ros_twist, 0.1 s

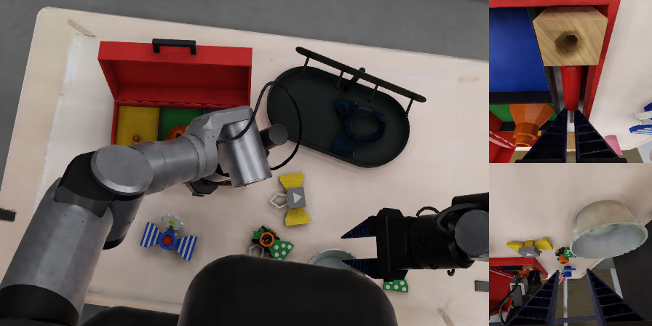R 211 -170 104, -9 59 -80, -99 -15 1, 41. L 329 151 21, -4 35 -94, -100 -9 0, 11. Camera 137 10 1222, 18 2 -98, 14 -99 0

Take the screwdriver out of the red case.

right_twist: {linear: {x: 0.007, y: 0.128, z: -0.014}, angular: {x: 0.03, y: 0.01, z: 0.12}}
right_gripper: {position: 0.042}
left_twist: {linear: {x: 0.005, y: -0.015, z: 0.022}, angular: {x: 0.00, y: 0.00, z: 0.00}}
left_gripper: {position: 0.011}
